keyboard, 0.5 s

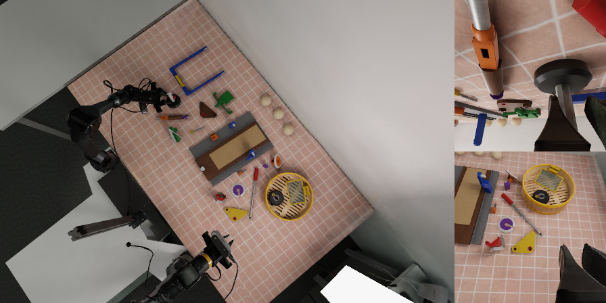R 6 1099 -166, 57 74 36, 62 -10 -78, 18. L -283 1351 453, 62 77 16, -23 -2 97, 32. Camera 1400, 0 99 14, 100 0 0

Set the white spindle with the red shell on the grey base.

R> d14 f46 w23 k5 q2 l2 L> a30 r44 w20 i8 e1 j2
